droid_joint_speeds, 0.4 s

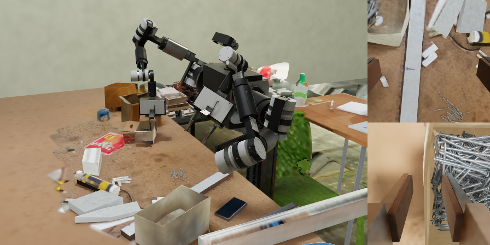R joints 28 83 -26 -99 117 66 13, 350 -205 81, -1 0 -100, 92 -40 -1, 23. L joints -12 49 -51 -115 91 -128 74, 374 476 303, 56 -1 -83, 52 -77 36, 74. Camera 857 1677 822, -32 -88 -34, -94 34 0

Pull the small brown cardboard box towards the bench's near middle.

[-0.04, 0.01, -0.03, -0.01, -0.05, -0.05, 0.02, 1.00, 0.00, 0.00, 0.00, 0.00, 0.00, 0.00, 0.00, 0.00]
